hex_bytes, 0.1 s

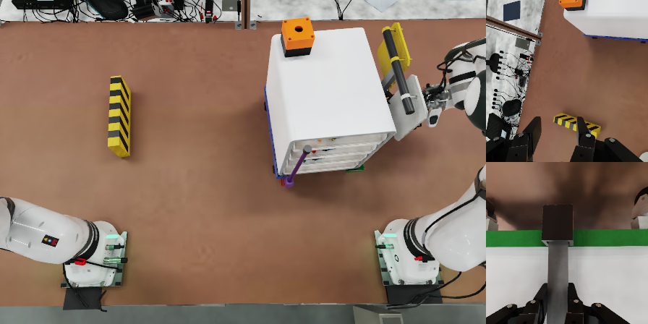R 417 877 514, -93 36 -4, 6 2 -100, 25. L -142 315 390, -4 89 45, 26 45 -86, 45. Camera 1039, 0 93 36, 100 1 0

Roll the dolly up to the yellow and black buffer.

7C686189A85380181DFF471A76683D77C7BE6A07F9
